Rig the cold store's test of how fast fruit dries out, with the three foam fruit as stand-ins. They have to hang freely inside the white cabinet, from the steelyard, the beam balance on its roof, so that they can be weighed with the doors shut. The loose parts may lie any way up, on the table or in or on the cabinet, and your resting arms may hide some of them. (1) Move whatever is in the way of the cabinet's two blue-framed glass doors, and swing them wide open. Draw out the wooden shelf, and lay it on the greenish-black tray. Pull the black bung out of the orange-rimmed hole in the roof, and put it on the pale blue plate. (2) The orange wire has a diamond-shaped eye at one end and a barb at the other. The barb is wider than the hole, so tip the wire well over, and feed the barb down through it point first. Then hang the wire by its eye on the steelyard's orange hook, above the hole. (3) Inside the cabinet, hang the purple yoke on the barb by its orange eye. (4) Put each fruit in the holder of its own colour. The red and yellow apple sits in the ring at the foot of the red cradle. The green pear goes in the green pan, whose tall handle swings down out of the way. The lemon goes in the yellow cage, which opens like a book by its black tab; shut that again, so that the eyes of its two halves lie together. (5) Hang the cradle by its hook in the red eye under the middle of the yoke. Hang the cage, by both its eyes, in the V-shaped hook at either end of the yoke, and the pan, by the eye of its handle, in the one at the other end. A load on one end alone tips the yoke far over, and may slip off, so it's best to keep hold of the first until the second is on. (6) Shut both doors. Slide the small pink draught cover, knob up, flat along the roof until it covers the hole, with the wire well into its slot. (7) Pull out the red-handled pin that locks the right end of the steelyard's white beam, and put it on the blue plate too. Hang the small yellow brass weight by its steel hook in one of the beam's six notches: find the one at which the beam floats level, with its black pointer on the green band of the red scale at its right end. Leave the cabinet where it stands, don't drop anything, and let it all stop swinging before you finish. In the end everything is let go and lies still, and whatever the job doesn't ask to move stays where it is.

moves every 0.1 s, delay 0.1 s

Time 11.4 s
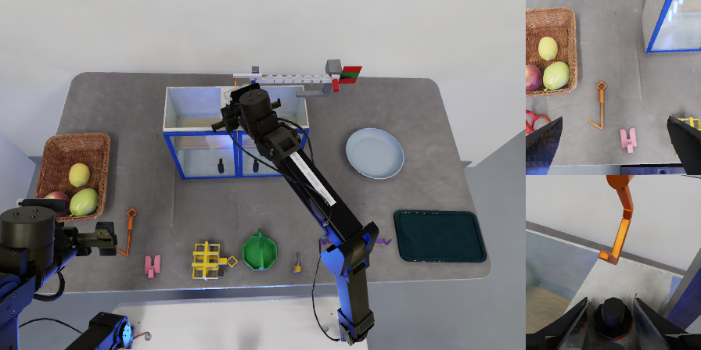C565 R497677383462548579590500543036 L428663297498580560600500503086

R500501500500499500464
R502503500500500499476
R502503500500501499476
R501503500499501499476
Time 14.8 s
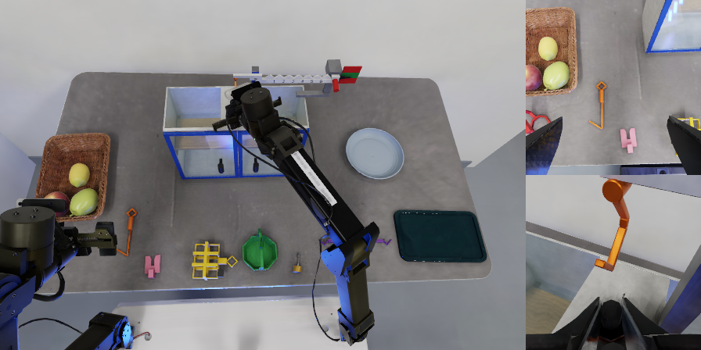C565 R497676383462547579590500544016 L428663297498580560600500503086

R500500500500500500485
R500500500500500500485
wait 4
R500492500 L498510504496500500484
R500485500 L497520508491499500484
R500484486 L497533514486499499480
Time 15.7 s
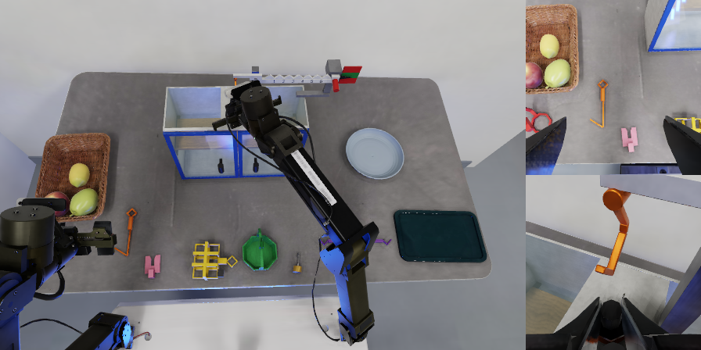C565 R497674383462547579590500544016 L427666297497582557600500504075

R501489471 L497541517483500499488
R504491461500501500490 L496549520480501500493
R507487459501502502490 L495553522479501500500
R530487464503510507490 L494558524478501501483
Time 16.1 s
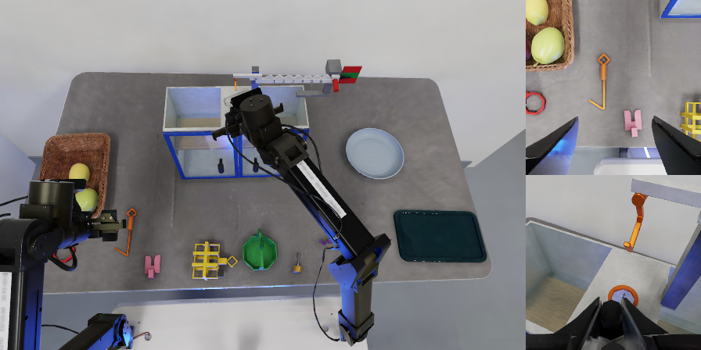C565 R498670372462549579590500544016 L425682304498594535600500506060

R550488467503516512490 L494561525479502501483
R562494472502521510490 L494562526480502500480
R565501474501521507490 L493561526481501499488
R565517479498519501490 L494556523483501499494
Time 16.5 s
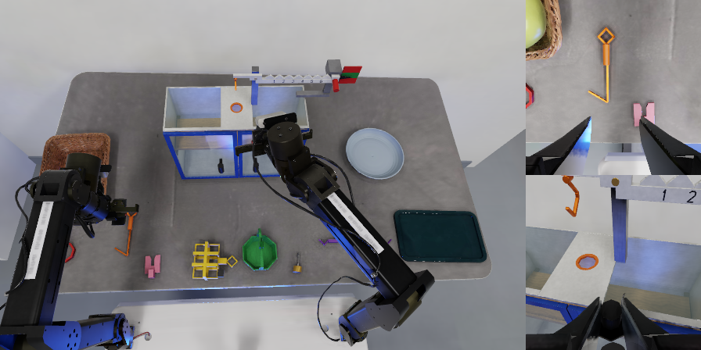C565 R517668359473544585596508527016 L422707314498600506600502505036

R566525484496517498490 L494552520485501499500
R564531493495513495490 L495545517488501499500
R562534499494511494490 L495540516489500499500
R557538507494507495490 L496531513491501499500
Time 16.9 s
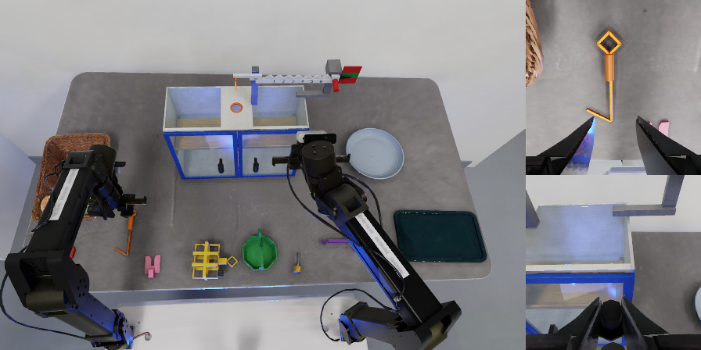C565 R542678355493550586600505505017 L419726321499599486600501504033

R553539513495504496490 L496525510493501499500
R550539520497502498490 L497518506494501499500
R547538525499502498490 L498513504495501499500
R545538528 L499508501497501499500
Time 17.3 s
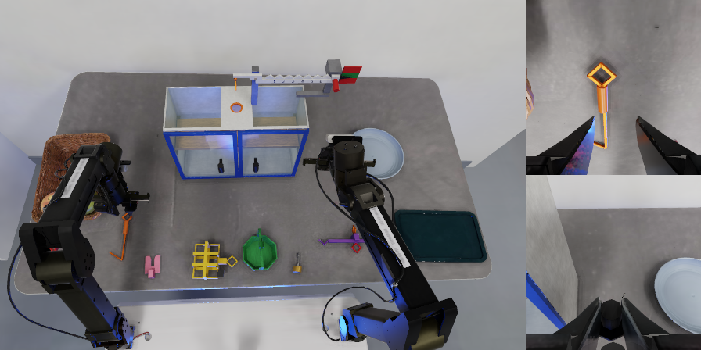C565 R564695361503557582600500497017 L418736325500598479600501504033

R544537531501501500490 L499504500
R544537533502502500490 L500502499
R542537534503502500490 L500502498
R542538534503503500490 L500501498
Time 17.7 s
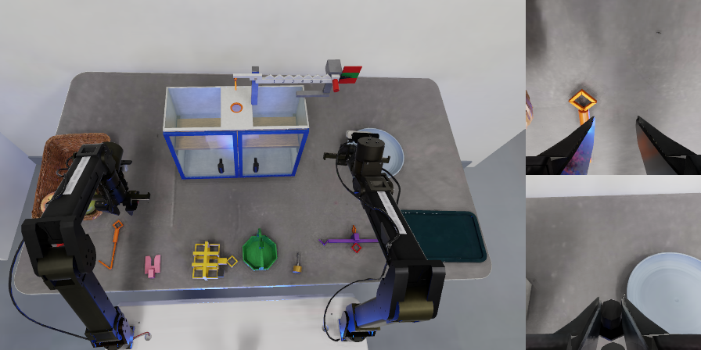C565 R582712373506559581600500492017 L418737326500598478600501503033

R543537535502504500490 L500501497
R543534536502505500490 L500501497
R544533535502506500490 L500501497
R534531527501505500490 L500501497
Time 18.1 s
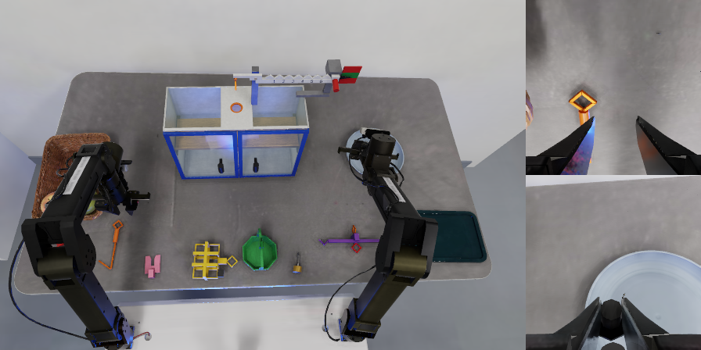C565 R599729387512560579599501485017 L418737326500598478600501503033

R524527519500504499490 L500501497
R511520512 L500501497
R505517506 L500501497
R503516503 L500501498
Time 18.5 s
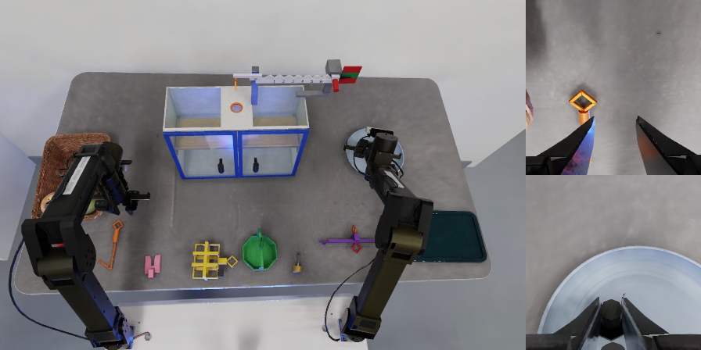C565 R606741393515561578598501481017 L418737326500598478600501503033

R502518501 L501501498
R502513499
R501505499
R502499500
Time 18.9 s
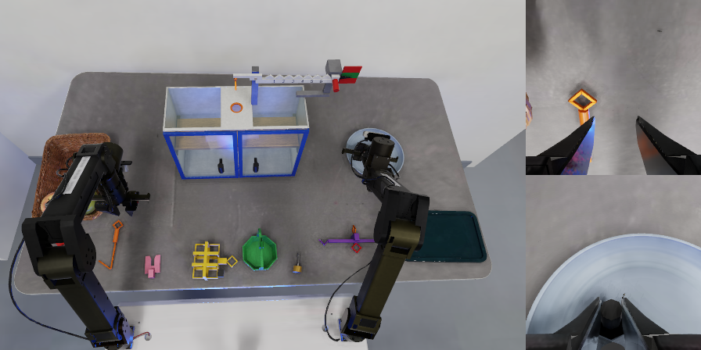C565 R606746393515560578598501480017 L418737326500597477600500503033

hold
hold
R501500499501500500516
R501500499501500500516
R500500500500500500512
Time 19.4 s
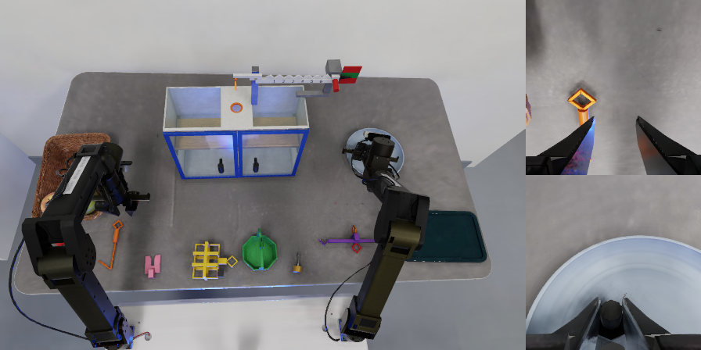C565 R607746393516559579598500480024 L418737326501597477600500503033

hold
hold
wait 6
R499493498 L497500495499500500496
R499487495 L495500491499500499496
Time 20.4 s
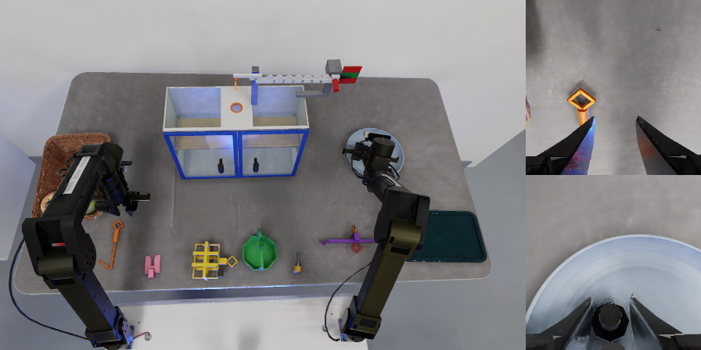C565 R607746393516560579598500480030 L418737326501597477600500503032

R498478491 L489501480500501497500
R496473488 L485501474501502496500
R493471481499498500500 L481503477507502499500
R489469476498497499500 L480505483512503502500
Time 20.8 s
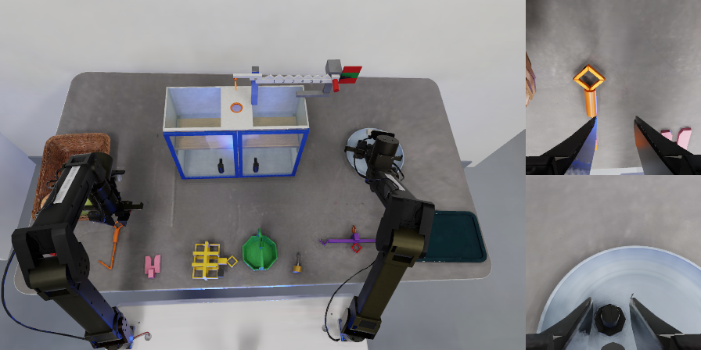C565 R606737390516559579598500480030 L414738317504597476600497503030

R480468463496493499500 L483504491513502503500
R473469453494489499500 L486503496510502503500
R469470449494487499500 L492501500506501502500
R469471448495487499500 L496500502503501501500
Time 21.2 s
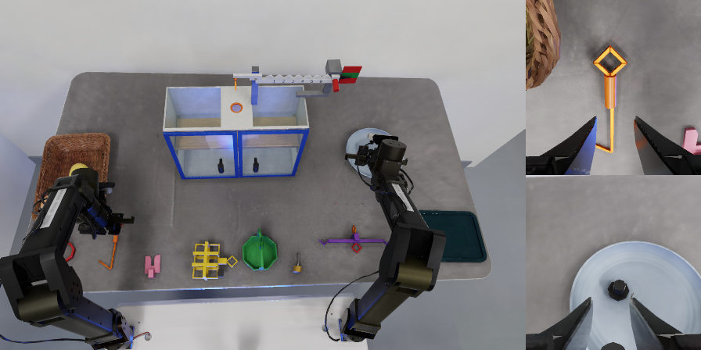C565 R600724376510562578599498489030 L409739312501599488600499501030

R468472448495487500500 L498500502
R468471448495488501500
R468470448496487501500
R468472447497487501500
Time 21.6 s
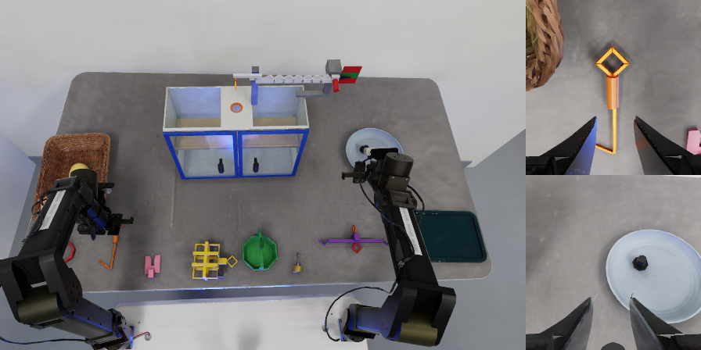C565 R589710357498565576600497505030 L409739312501599489600499500030

R470475450498488501500
R473478454498489502500
R477481461499490502500
R479483465499492502500
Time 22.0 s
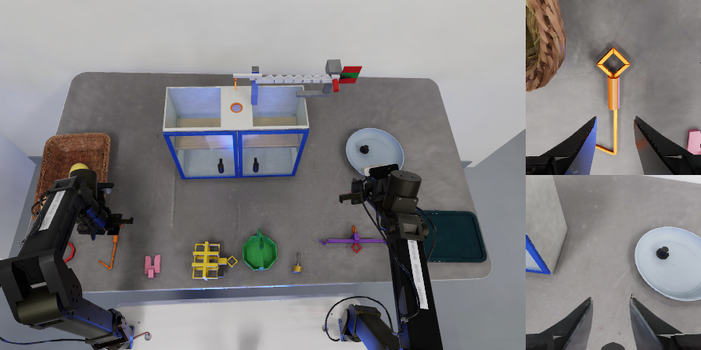C565 R579699340487566574598498519030 L409739312501599490600499500030

R482484472500493502500
R485485476501495502500
R489488483501496502500
R492491487501497502500
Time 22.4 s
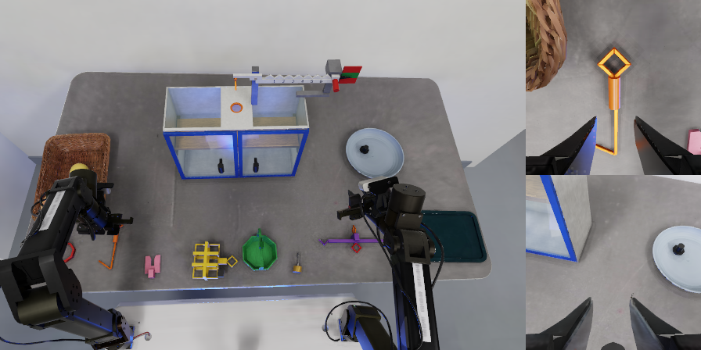C565 R574694330480565573597500526030 L409739312501599490600499500030

R494493492
R496495495
R497496497
R498497498
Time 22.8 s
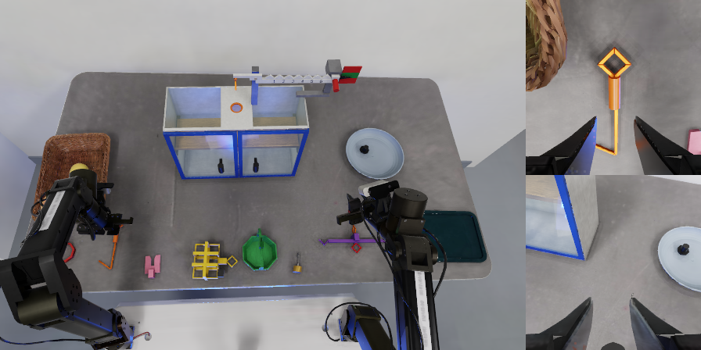C565 R572692327478565573596501528030 L409739312501599490600499500030

R498497498
R499497499
R499497499
R499497499
R499497499
R499497499
R499497499
R499498499
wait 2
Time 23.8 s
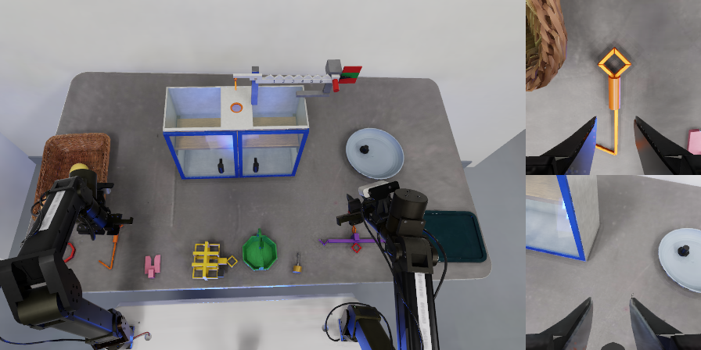C565 R572691327478564573596501528030 L409739312501599490600499500030

hold
L500509500
L500517499502500500500
L500514500
L500512502
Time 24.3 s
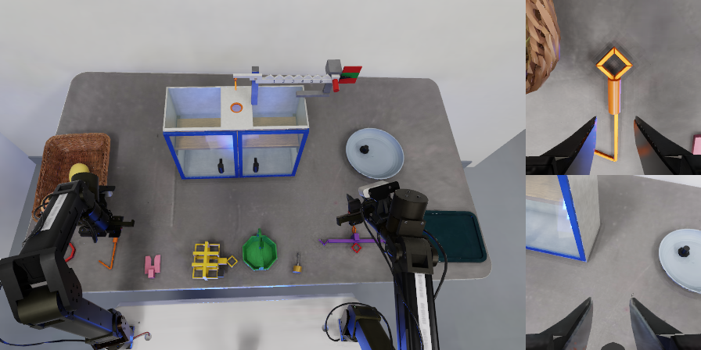C565 R572691327478564573596501528030 L409743312501600490600499500030

L500513503
L500514501501501499500
L500508501
L500507501
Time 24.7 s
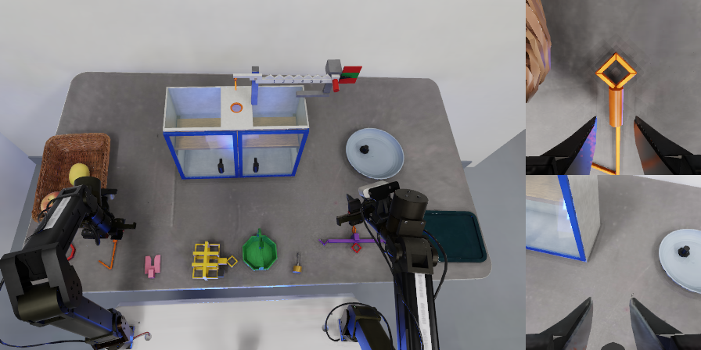C565 R572691327478564573596501528030 L408747312500600492600500499030

L501508501
L502509501501500499500
L502508501
L502508501
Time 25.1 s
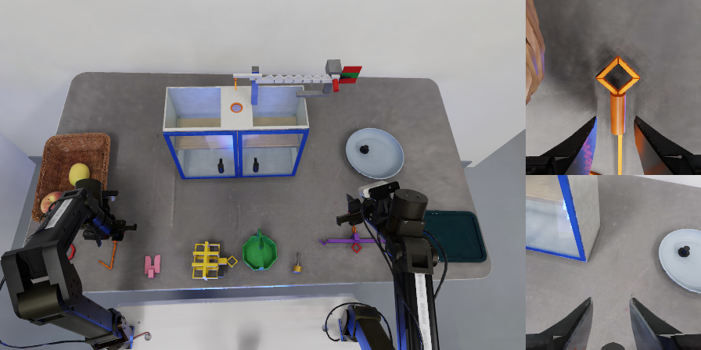C565 R572691327478564573596501528030 L408750312500600493600500499030

L501507501501500499500
L502505501
L502503501
L501503501
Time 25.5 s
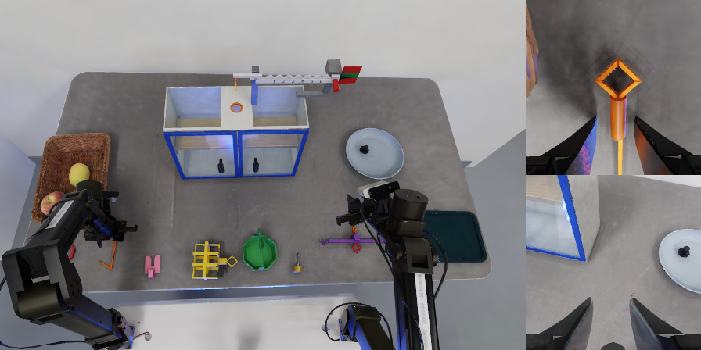C565 R572691327478564574596501528030 L408751312500600493600500499030

L501503501
L502503501
L502503501
L501503501
L502503501
L502503501
L501503501
L502503501
L502503501
L501503501
L501503501501500499471
L502503501501500499471
L505503500500501497485
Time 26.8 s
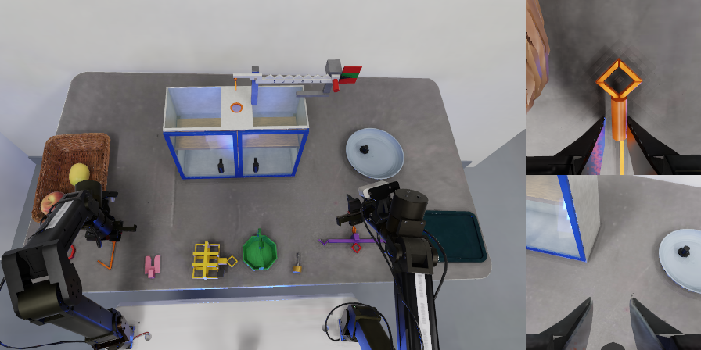C565 R572691327478564573596501528030 L407751312498600494600502500014

L506503500500501497490
L506503500500501497490
L506503500500501497490
L506503500500500497490
L506503500500500497490
L506503500500500497490
L506503500500500497490
L506503500500500497490
L506503500500500497490
L506503500500500497490
L506503500500500497490
L506503500500500497490
L506503500500500497490
L506503500500500497490
L506503500500501497490
L506503500500501497490
L506496500500500497490
L506489500500500497490
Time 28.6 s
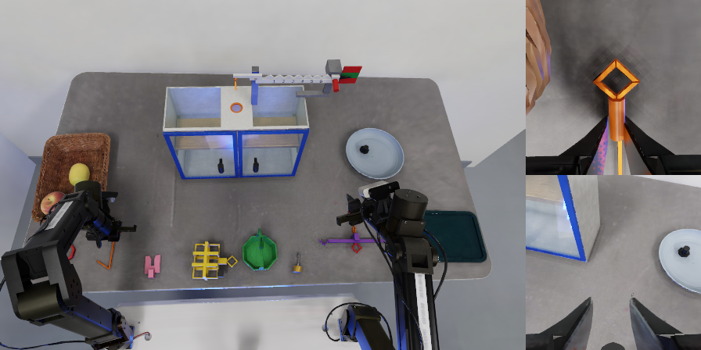C565 R572691327478564573596501528030 L407751312498600495600501499012

L506479500
L502470502
L508462505504498498490
L515458507507496497490
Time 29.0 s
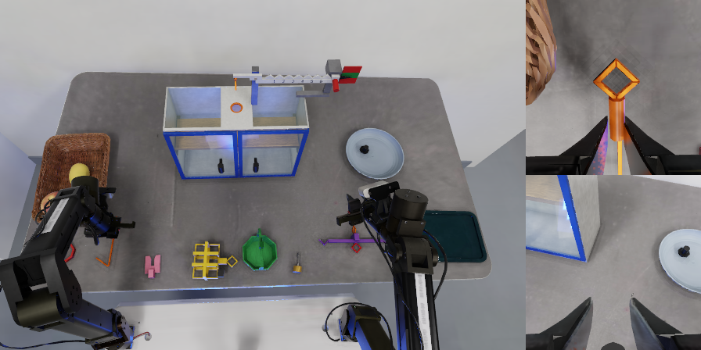C565 R572691327478564573596501528030 L409743313501600496600499499012

L527452514512492494490
L535450520516489492490
L540449524516486490490
L540448525514484489490
